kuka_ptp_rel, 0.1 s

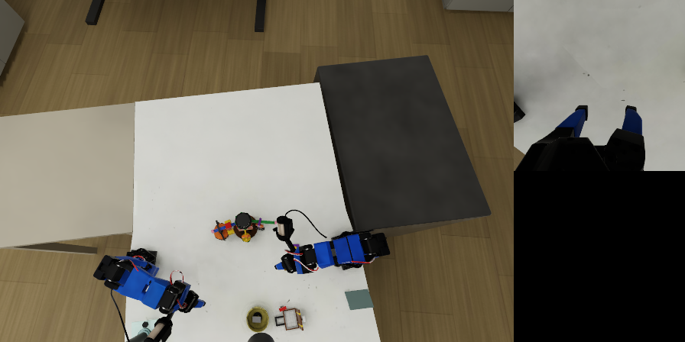R joints 7 -21 36 62 21, -18 -116 72, -2 24 -97, 38 -89 -23, 37. L joints 21 -15 18 85 -4, -85 148 93, -2 -3 -100, -58 -82 4, 45. Camera -25 -43 894, 33 -1 -94, -8 -100 -1

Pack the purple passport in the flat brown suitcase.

R: PTP_REL {A1 1.22, A2 -1.56, A3 1.13, A4 0.96, A5 5.07}
R: GRIP(38.0)
L: GRIP(45.6)
